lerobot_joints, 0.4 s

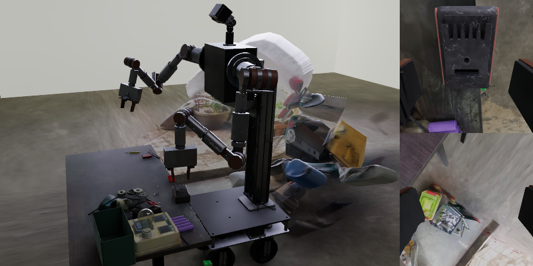R joints -71 48 100 -120 48 122 -13, 572 -443 229, 25 2 -97, 62 -77 15, 72. L joints -95 -83 113 -127 -12 126 54, 472 374 111, 1 0 -100, -99 11 -1, 62. Torso joints 581. Base. Camera 903 1810 873, -32 -88 -34, -94 34 0
{"right_j1.pos": -71.5, "right_j2.pos": 48.4, "right_j3.pos": 100.3, "right_j4.pos": -119.8, "right_j5.pos": 48.5, "right_j6.pos": 121.9, "right_j7.pos": -13.1, "right_grip.pos": 100, "left_j1.pos": -95.0, "left_j2.pos": -82.7, "left_j3.pos": 113.1, "left_j4.pos": -126.6, "left_j5.pos": -12.3, "left_j6.pos": 126.3, "left_j7.pos": 53.7, "left_grip.pos": 87, "t1.pos": 580.7, "forward.pos": 0.0, "left.pos": 0.0, "turn_left.pos": 0.0}

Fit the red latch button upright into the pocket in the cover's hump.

{"right_j1.pos": -71.5, "right_j2.pos": 48.4, "right_j3.pos": 100.3, "right_j4.pos": -119.8, "right_j5.pos": 48.5, "right_j6.pos": 121.9, "right_j7.pos": -13.2, "right_grip.pos": 100, "left_j1.pos": -98.3, "left_j2.pos": -86.6, "left_j3.pos": 126.4, "left_j4.pos": -117.2, "left_j5.pos": -11.0, "left_j6.pos": 119.9, "left_j7.pos": 36.3, "left_grip.pos": 84, "t1.pos": 580.7, "forward.pos": -0.1, "left.pos": 0.1, "turn_left.pos": 0.0}
